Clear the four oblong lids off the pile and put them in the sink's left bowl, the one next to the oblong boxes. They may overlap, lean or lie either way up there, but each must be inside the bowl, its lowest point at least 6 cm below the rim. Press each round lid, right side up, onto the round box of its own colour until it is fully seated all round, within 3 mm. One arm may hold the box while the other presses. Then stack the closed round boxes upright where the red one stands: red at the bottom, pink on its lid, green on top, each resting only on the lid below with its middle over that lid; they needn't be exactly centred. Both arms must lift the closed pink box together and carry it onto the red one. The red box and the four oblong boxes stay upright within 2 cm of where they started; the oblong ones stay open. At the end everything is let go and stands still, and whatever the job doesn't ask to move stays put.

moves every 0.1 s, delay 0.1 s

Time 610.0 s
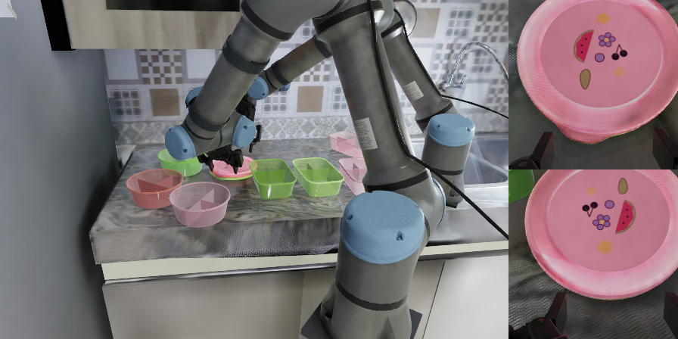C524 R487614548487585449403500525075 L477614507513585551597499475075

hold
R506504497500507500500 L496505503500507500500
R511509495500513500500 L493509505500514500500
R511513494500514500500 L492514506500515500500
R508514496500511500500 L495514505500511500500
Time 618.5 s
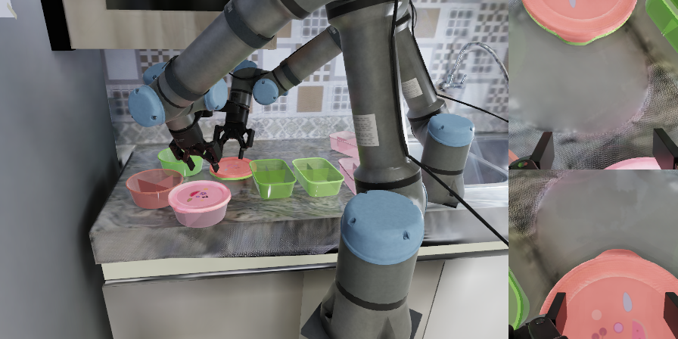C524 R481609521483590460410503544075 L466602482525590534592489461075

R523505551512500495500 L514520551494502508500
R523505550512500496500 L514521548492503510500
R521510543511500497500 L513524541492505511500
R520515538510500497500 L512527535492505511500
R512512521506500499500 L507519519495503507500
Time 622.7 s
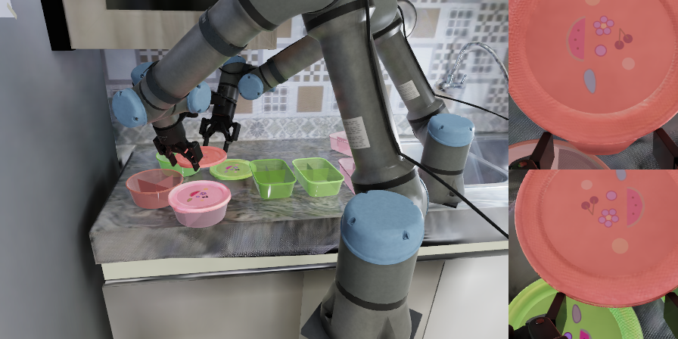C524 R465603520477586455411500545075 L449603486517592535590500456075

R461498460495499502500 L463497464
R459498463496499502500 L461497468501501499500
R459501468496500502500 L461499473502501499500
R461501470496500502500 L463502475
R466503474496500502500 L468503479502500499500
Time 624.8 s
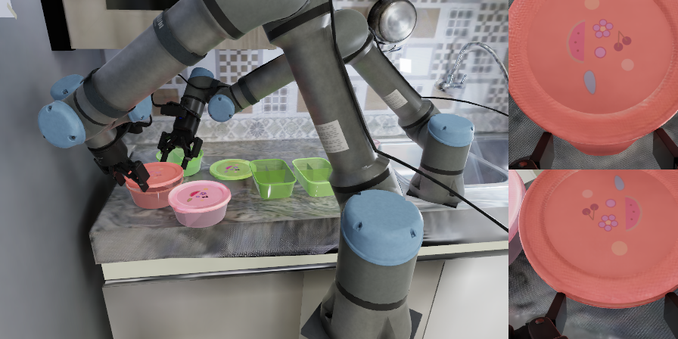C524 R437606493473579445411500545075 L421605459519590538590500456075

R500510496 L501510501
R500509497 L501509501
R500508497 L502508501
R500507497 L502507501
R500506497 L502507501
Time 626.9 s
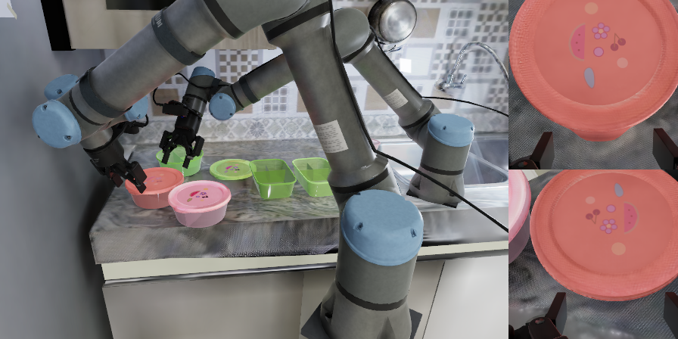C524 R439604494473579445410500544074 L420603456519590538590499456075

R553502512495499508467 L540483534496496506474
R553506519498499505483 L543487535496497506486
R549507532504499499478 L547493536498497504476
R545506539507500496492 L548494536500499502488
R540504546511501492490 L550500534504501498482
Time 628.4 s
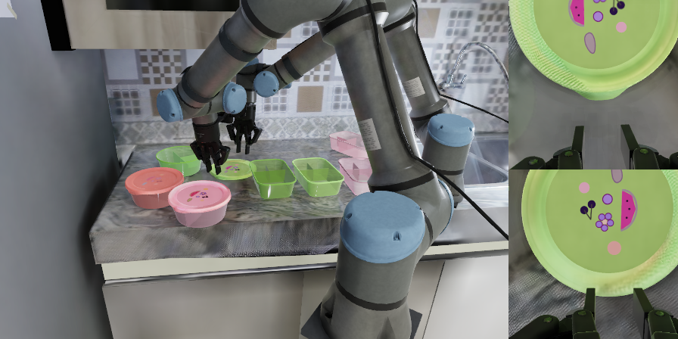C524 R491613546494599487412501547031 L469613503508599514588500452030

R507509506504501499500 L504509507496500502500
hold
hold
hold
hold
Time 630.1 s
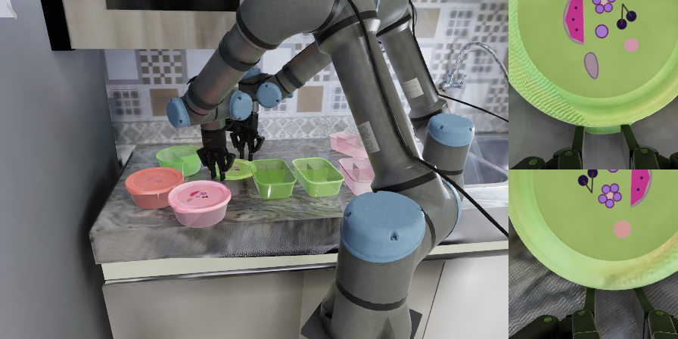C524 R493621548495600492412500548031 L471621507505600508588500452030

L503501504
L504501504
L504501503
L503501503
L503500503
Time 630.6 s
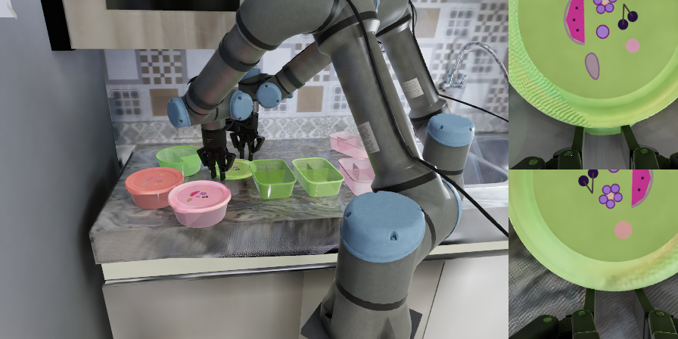C524 R493621548495600492413500548031 L471621508505600508588500452030

L503500503
L503500502
L503500502
L503500502
L503500503
R500499498 L503499503
R499498498 L503497503
R499487498498500501500 L503486504502500499500
R498476498496500502500 L502476504505500497500
R495465499490500506500 L499465506511501494500
R493462499485501508500 L496463508516502491500
R486465500482501511500 L490466509519502490500
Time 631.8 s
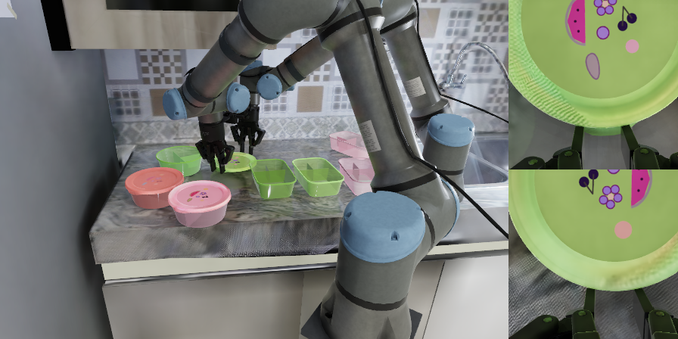C524 R494615548494599488413500549031 L471614509508599513588499452030

R480470501481501512500 L484470509520501489500
R463478500483500511500 L468477508517501491500
R451482500486500508500 L456480507513501493500
R444489498490501506500 L446488506507502496500
R445493497491502505500 L446494505504503497500
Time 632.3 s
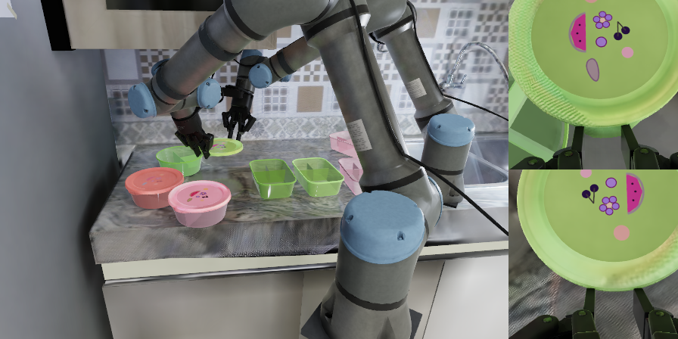C524 R479602550478590462414500550031 L457601511522589539587500450030

R449499497491505505500 L447499506502505499500
R451500496491506505500 L449500506501506499500
R457502496492506506500 L454502507500507499500
R461502497492506506500 L457503507500507499500
R476501497495503504500 L475503505501504500500
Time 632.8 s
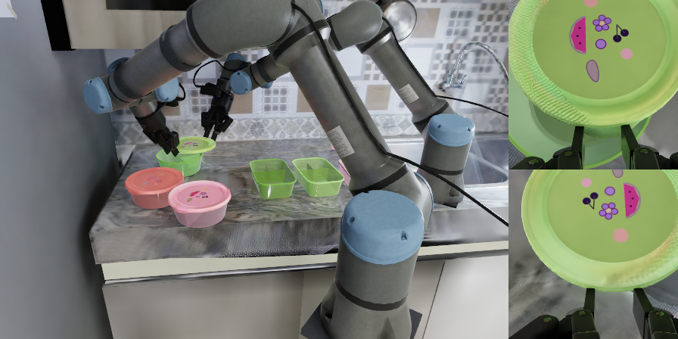C524 R458602549467582453418500557031 L433600513527588538582499443030

R489499497497501502500 L491502503
R498498498 L503501502
R499499498 L502498503
R499499498 L502498503
R499499498 L503498502
R499499498 L503499502
R499499498 L503499502
R499499498 L502498503
R499499498 L502498503
R495500494 L499500499
R492501490 L496502495
R488503487 L492504492
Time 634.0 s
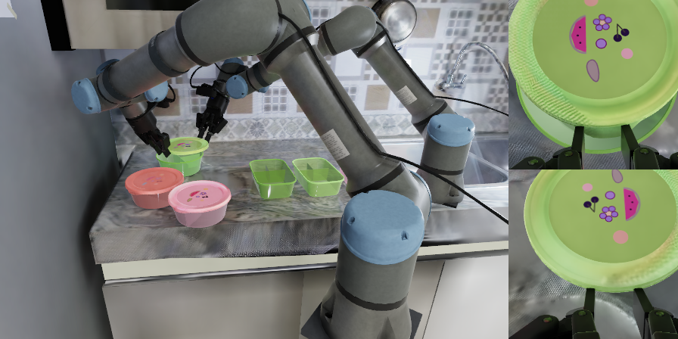C524 R453602548464580451419500559031 L427601513528588538581500442030

R488504487 L492505492
R491507490 L495508494
R494508493 L498510497
R497509496 L501511500
R498509496 L502510501
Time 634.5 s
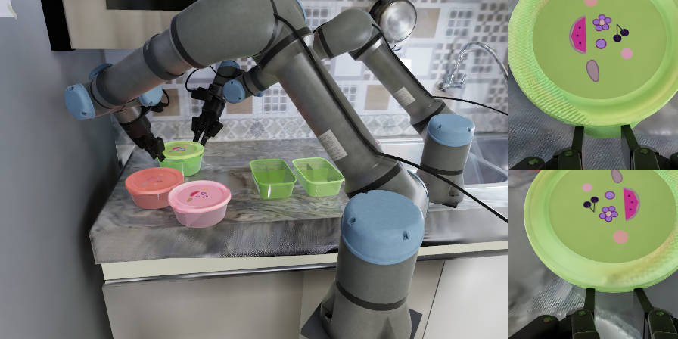C524 R450605545464580451419500559031 L424604509527588539581500442030

R499508497 L502508501
R499507497 L502508502
R499505497 L502507502
R499504497 L502506501
R499503497 L503504501
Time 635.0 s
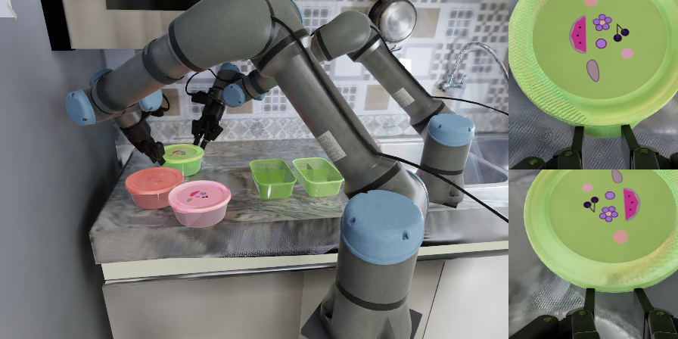C524 R450608545464580451419500559031 L424607509527588539581500442030

R499502497 L503502501
R499501497 L502501502
R499501497 L502501502
R499501497 L502501502
R499501497 L503501502
R499501497 L503501502
R499501497 L503501502
R501500500 L501500499
R503500502 L498500496
R504493504 L497493495
R505487506 L496487494
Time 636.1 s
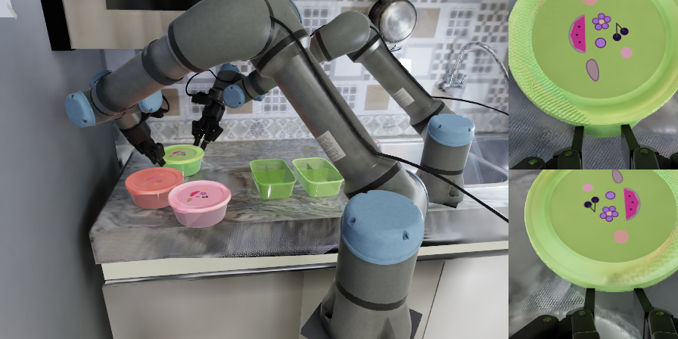C524 R450608545465579451419500559031 L424608509528588539581500441030

R503479505 L497479496
R501476504 L498477497
R506477485499499502512 L506479482505499496510
R511479467497498503512 L515483466511498491510
R515486449496497504525 L522489451514497489521
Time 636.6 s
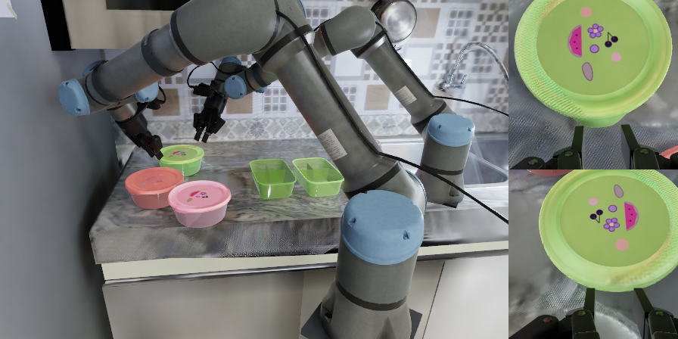C524 R452600544464579450419500558037 L425600504531586542581499442035

R515491445496496503514 L524493450514497489512
R517497443496496502523 L524497447512497491520
R517498443496496502511 L524499447511497492510
R518501444495496500516 L523500446506498495516
R519502443495496499507 L523500446504498496508
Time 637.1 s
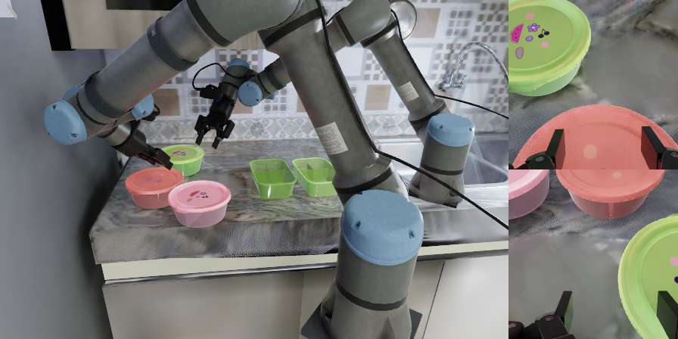C524 R460598518465574443415501553066 L436598481540570559584498445060

R519504444495495498508 L522500445499498500512
R519505444496495499500 L522501445497497502505
R516505445496496500500 L521501445492498505507
R515504444495496501500 L520501444489498506500
R511503445495497503500 L520502444486497508500
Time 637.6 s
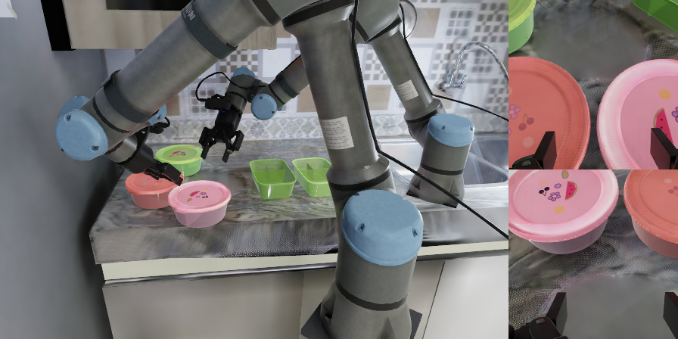C524 R469601493470570435412506547074 L446599456537573557586497448073

R509502445495497506500 L520503445485496510500
R505506451495498508500 L519511455489494509500
R503512456495498508500 L518518464493492508500
R501511475497499505500 L511515481497494504500
R501505489 L505505492498498502500
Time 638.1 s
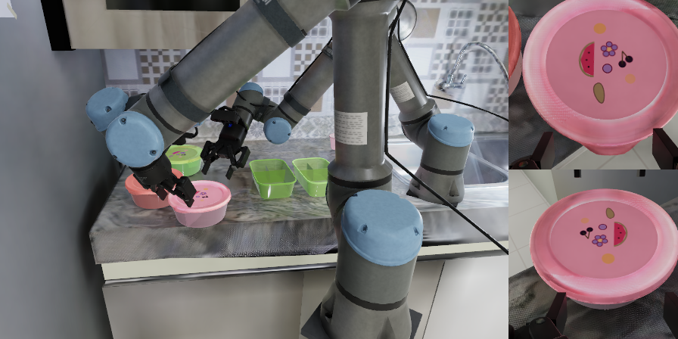C524 R472603472467562429410501543074 L455603436524585546589499455075

hold
hold
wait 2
R500506500 L500507500
R500512500 L501513500
R500519499 L502520500
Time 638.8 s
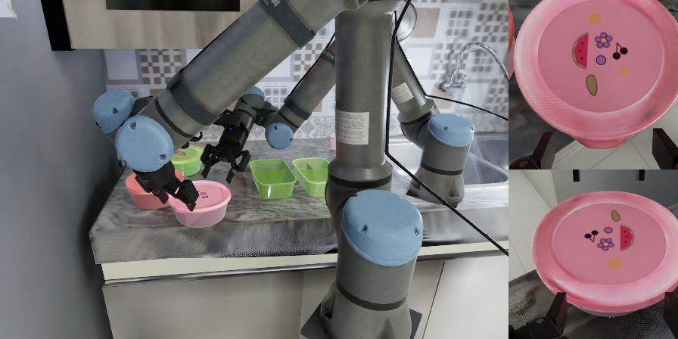C524 R472605469466561428410500543074 L456605434522587545590500457075

R500521498 L502521500
R500521497 L502521501
R499519497 L502519503
R498513495 L503513505
R496508493 L504508507
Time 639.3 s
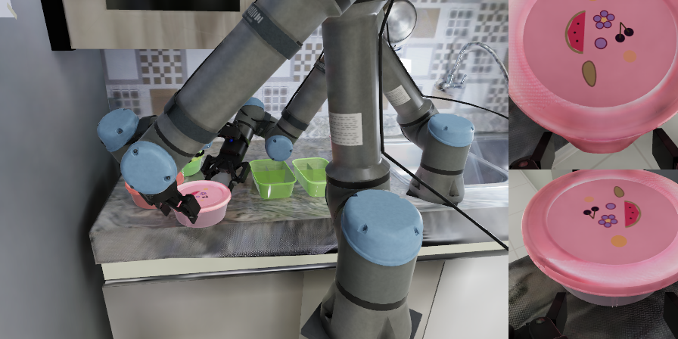C524 R472614468466561428410500543074 L456614435522587545590500457075

R495502492 L505503508
R495501492 L505502508
R497500495 L503501505
R499501497 L501501502
R499500498 L502500501
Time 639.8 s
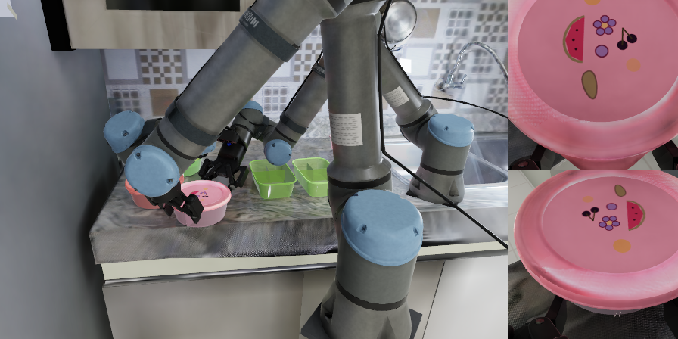C524 R471615466466561429410500543075 L457615437521587545590500457075

R499500498 L502500501
R499500498 L502500501
R499499498 L502500501
R499499498 L502500501
R500499498 L502500501
R499490498 L502491501
R499481498 L501482502
R498472498 L500474502
R496470499 L499472503
R493466500 L496468504
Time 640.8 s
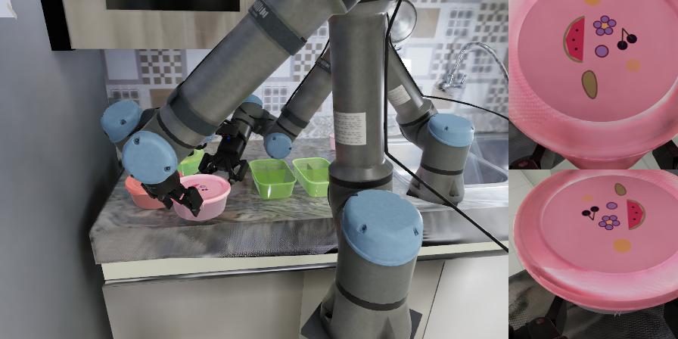C524 R471609466466561429410500543075 L457609437522587544590499457075

R491464501 L494466506
R481464506 L485467511501499499500
R473467510 L477470515
R463476518 L467479523
R461485522500498500500 L464488527
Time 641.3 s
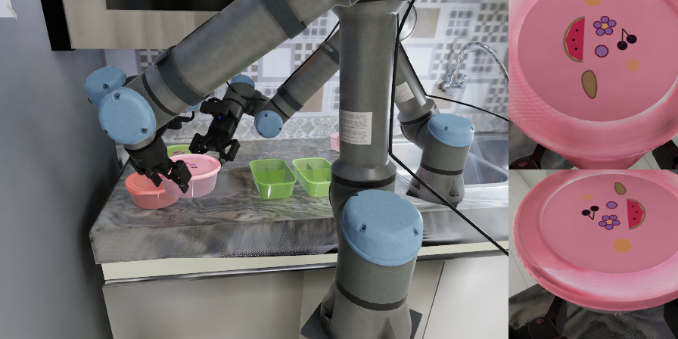C524 R463595469466561429410500543075 L450594440521587545591500458075

R458494527 L462496532
R459497529 L462499533
R460500529 L464502533
R462501527 L465503532
R466502524 L469503529
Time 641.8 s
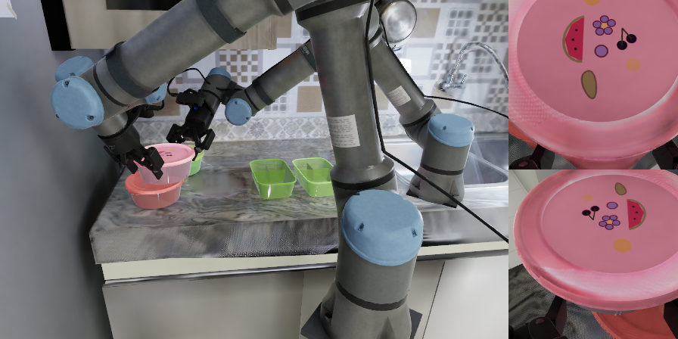C524 R445593482467562429409500542075 L431592453521587545591500458075

R469502521 L471503526
R481501511 L484502516
R492500503 L495502508
R500499498 L503501503
R500499498 L502500503
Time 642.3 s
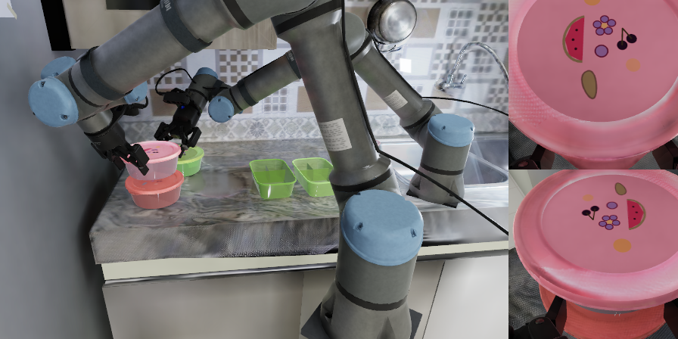C524 R435594489467562429409500542075 L422593460521587545591499458075

R500499498 L502500503
R500499498 L502500503
R500499498 L502500503
R500499498 L502500503
R500504498 L503505502
R500509497 L503511502
R500512497 L503514502
R500512497 L503514502
R500510497 L503512502
R500510497 L503511502
R501506500 L501508499
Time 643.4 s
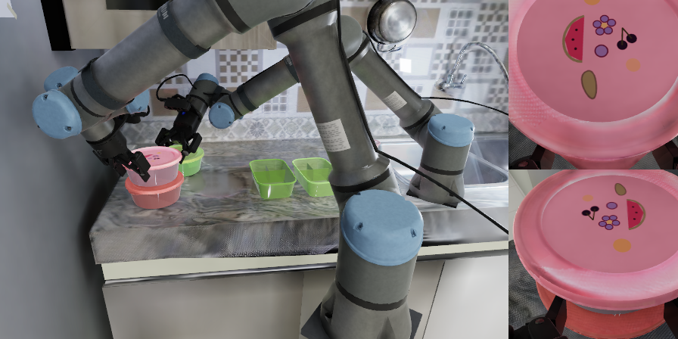C524 R435599489467562429409500542075 L422599460521587545591500458075

R503504503 L500506497
R505502507 L498503493
R506502512 L495502489
R504499509 L496501491
R501498504 L498501496
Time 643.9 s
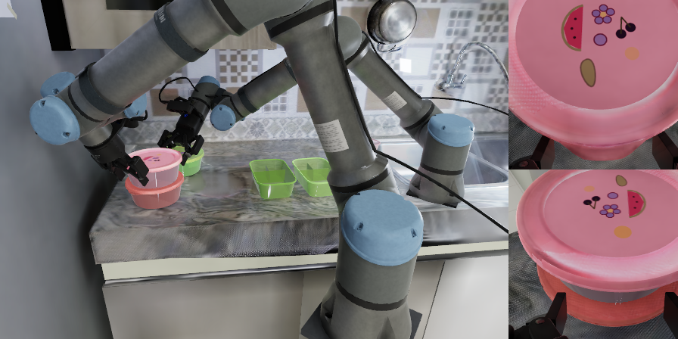C524 R437601492467561428409500542075 L421600458522586545591499458075

hold
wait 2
R500493501 L500495498
R501487502 L499489498
R501476502 L499477497
R500470503 L498470498
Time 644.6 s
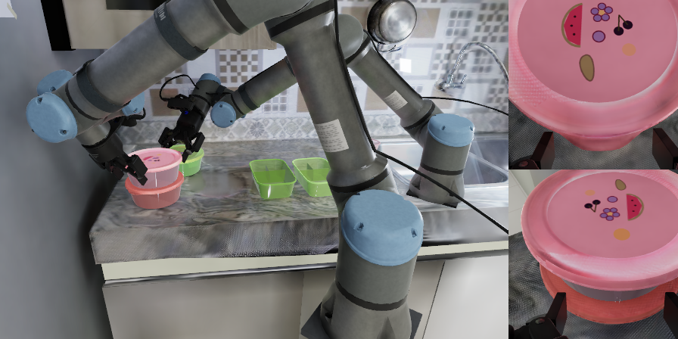C524 R437598492467561428409501542075 L421598457522586545591499458075

R503475510499503501500 L512463506500504500500
R506484518499507500500 L526461514501508498500
R510498525499510500506 L538471530504512496507
R510505527499511500505 L540482541506512495507
R512510530500511501507 L537495552507510496508
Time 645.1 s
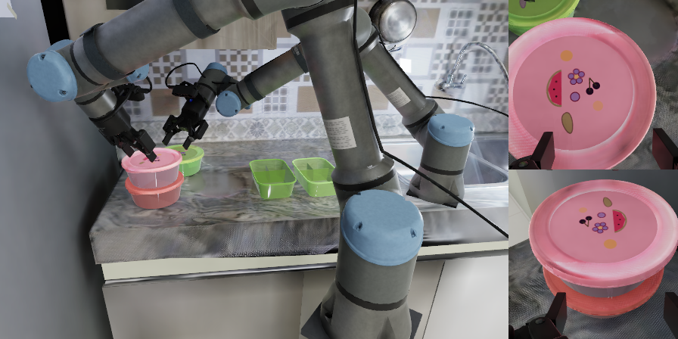C524 R439590499461561431413501549077 L430584464530584545586497449078

R512509530500511502500 L533501555508508496500
R512506531501510502500 L526507558508506496500
R511504531502510503500 L523508560508505496500
R511500532503509503500 L519511561508505497500
R512498532504509504500 L517512561508505498500
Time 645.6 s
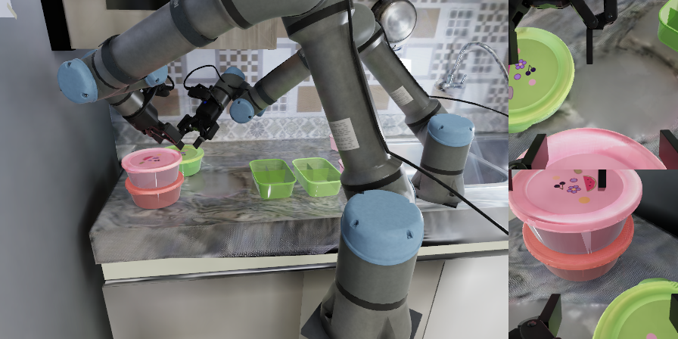C524 R444594512448560439422497563082 L443585490540576551579499439083

R512496532504509504500 L511515561507505499500
R512495531504510504500 L508516561505505500500
R510497531502510503500 L495520556501507503500
R510500531501510503500 L485522551498509506500
R508509528498509501500 L470522531492511510500
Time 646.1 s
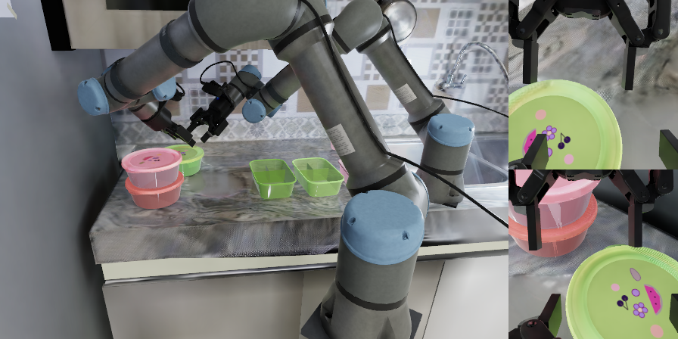C524 R449592527436559450433490573082 L445593517544573552573505432083

R507516525496509499500 L463520514489511511500
R504523519494508497500 L457516496486510513500
R503526514494507496500 L457516489486509513500
R502526509494505496500 L460517484486508513500
R501525507495503497500 L462519482486507511500
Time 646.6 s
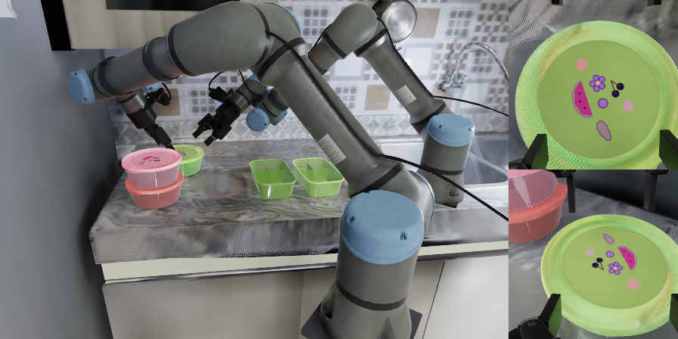C524 R451600536432558455443497582082 L427601519536588530560503420083

R500515504497502499500 L477513489492504506500
R500507502 L491506495497502502500
hold
hold
hold
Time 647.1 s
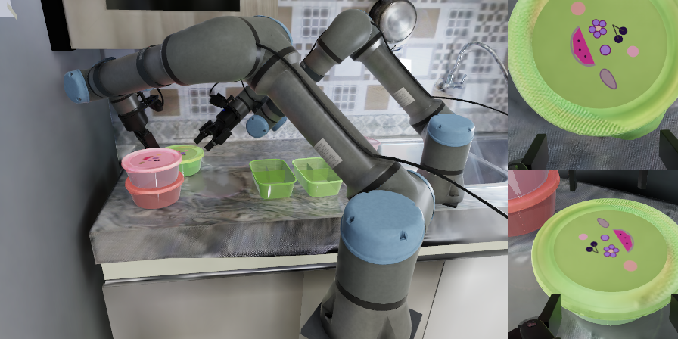C524 R451604537432557454445500583082 L420605516530593520556499417083

hold
R501507500 L500504500
R501512500 L500510500
R500519500 L501517500
R499521499 L502522500
R498521499 L503522501
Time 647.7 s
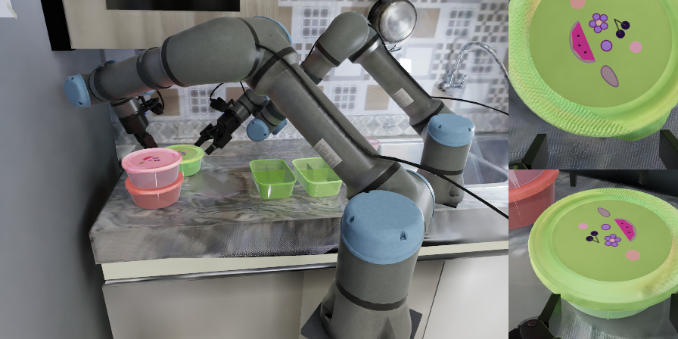C524 R452609537432557454445501583082 L420609516530593520556500417083

R496517498 L503520502
R494511496 L506514503
R493507495 L508510504
R492502495 L509505505
R492501495 L508502506
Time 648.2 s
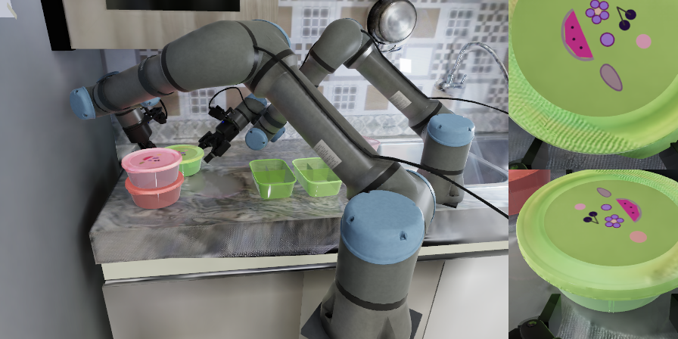C524 R450615536432557454445501583082 L422615516530593520556500417083

R494500496 L505500504
R497501498 L503499502
R499500499 L502499501
L502499501
L502500501
L502500501
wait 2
R499490498500499501500 L503490501501500498500
R499480498499498502500 L505480501502499496500
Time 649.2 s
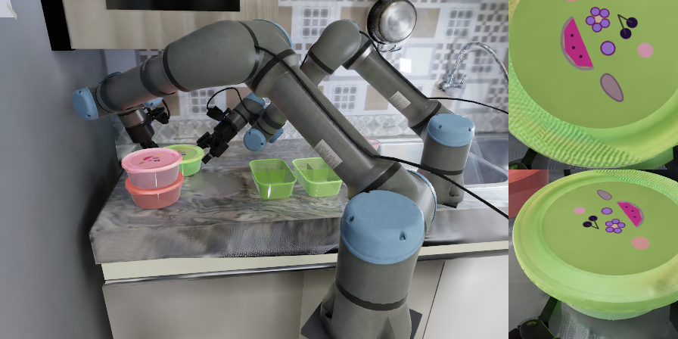C524 R448615535432557454445501583082 L423615518530593520556500417083

R500469498498496503500 L508470500504497494500
R501465498498495504500 L509468499505496493500
R502462497497492505500 L513466496507493491500
R503461496497490506500 L517465493508490490500
R505462495496486506500 L521466490509486489500
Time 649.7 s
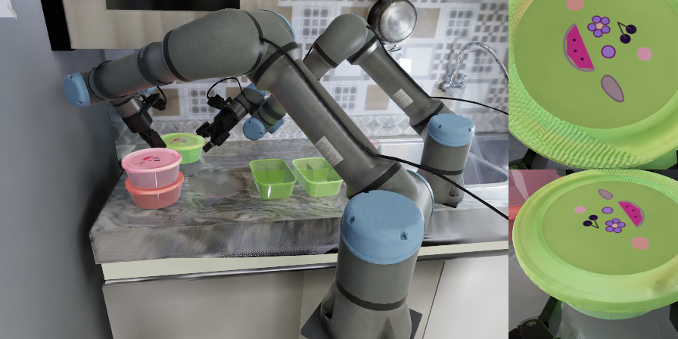C524 R450603535433552447438501579082 L427602516538588529562500421083

R506464494496485506500 L522467488510485489500
R505467492495483505500 L523471486510484489500
R505469489495483505500 L523473484511483491500
R502470483495481505500 L522475478509482492500
R500471478494481506500 L521474473509481494500
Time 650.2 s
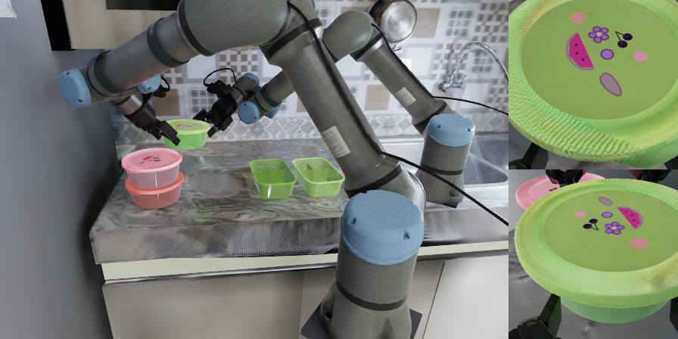C524 R453589531445543428421501561082 L436589509540575552580500439084

R490473466495485505500 L507476463502486498500
R483476456495490504500 L495479455496491502500
R474483449498497501500 L479485452489498506500
R471487450499501501500 L473489453486502507500
R470491451502502499500 L470491454486503507500
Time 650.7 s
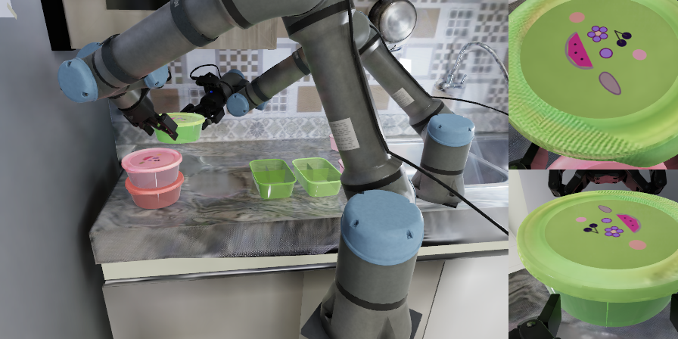C524 R447579515456535417412501547082 L434580490529578556589500454084

R471492452503500499500 L473491454488501506500
R475493453505495498500 L482494453494495503500
R477495455505491498500 L488495454498492501500
R483501460503489499500 L497502458502489499500
R486505464500489500500 L499506465503489499500
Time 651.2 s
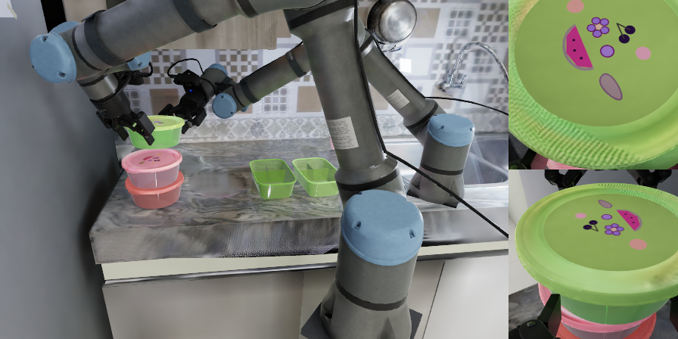C524 R436577495462541417409500542082 L424577469522586547591500458083

R493505478499493501500 L502506480502493499500
R496501489500496500500 L502502493
R499499497 L503500502
R499499497 L502500502
R499498497 L502500502
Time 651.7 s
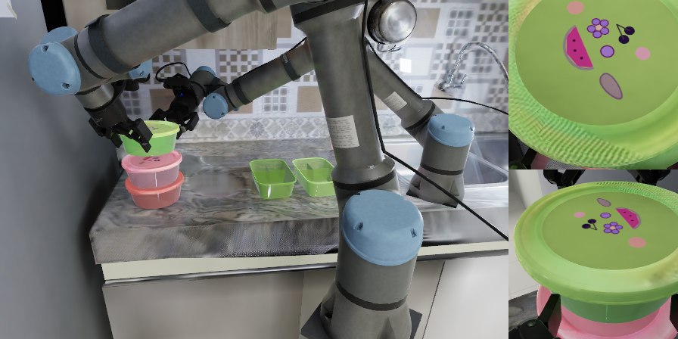C524 R433578488468541415406501535082 L424578461518585550594500466083

R499498497 L502500502
R499498497 L503500502
R499498497 L503500502
R499502497 L503507502
R500507497 L503514501
R500511497 L503518501
R500512496 L503518501
R499511497 L503515501
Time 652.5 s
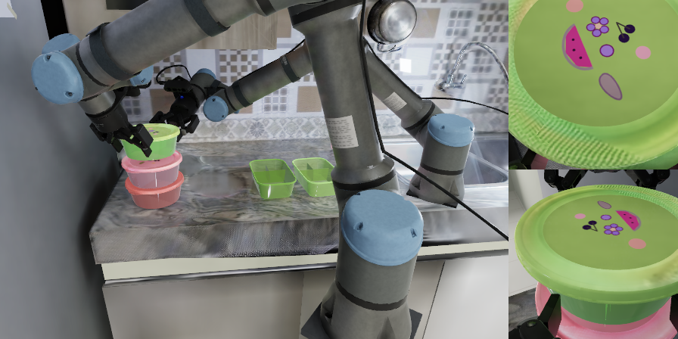C524 R433581488468541415406501535082 L424582461518585550594500466083

R499510497 L503513501
R501507500 L502509498
R502505503 L500507496
R504502508 L498504492
R505500512 L496503488
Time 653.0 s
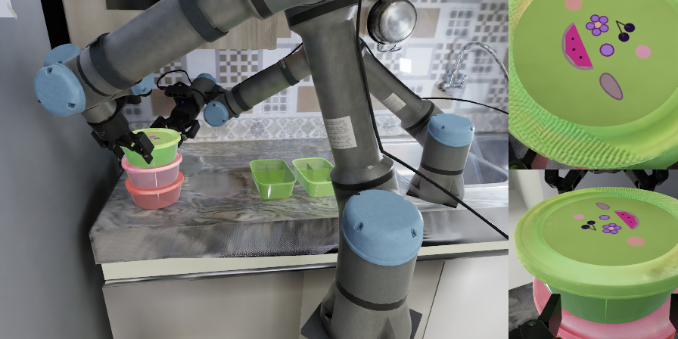C524 R434585489469542415406500535082 L424586460518585550594500465083

R504500508 L497502491
R501498503 L499501496
R500498500
R500498500
R500498500
R500498500
R500498500
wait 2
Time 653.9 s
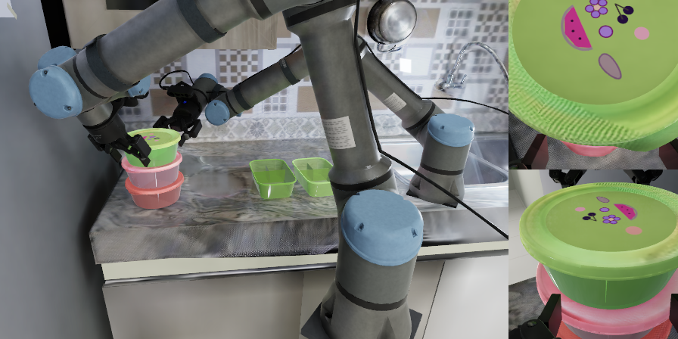C524 R435585491469541415406501535082 L423587458519585550594500465083

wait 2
R502500508 L497500492
R505500516 L494500484
R505499516 L493500484
R504499509 L496500490
R503500507 L497500492
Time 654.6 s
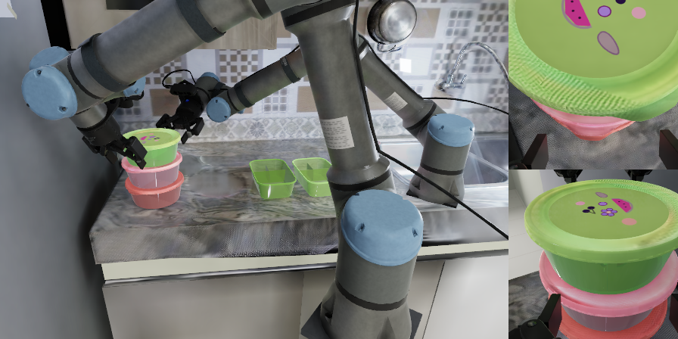C524 R436584496469541415406500535082 L422587453519585550594500465083

R504501510 L496500489
R503501508 L497501492
R501500503 L498501496
hold
hold
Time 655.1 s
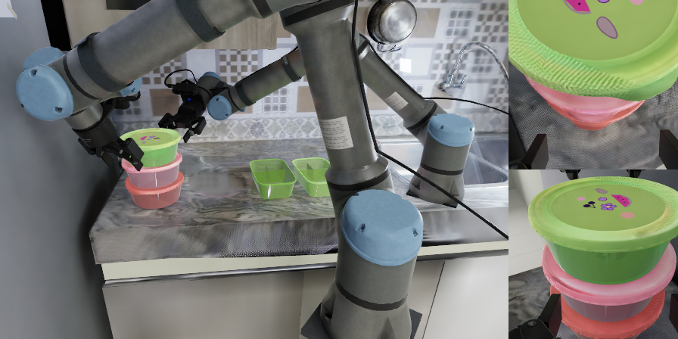C524 R437585498469541415406500535082 L421586451519585550594500465083

hold
hold
hold
hold
hold
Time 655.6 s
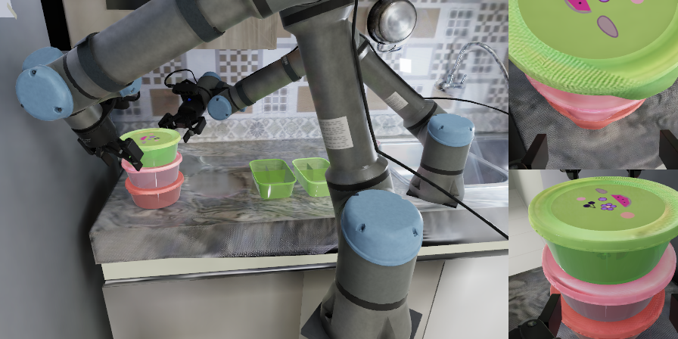C524 R437585498469541415406500535082 L420586451519585550594500465083

hold
hold
hold
hold
hold
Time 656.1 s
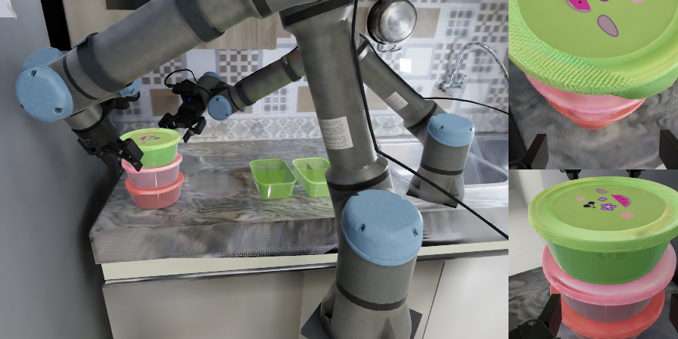C524 R437584498469541415406500535082 L420587451519585550594500465083

done
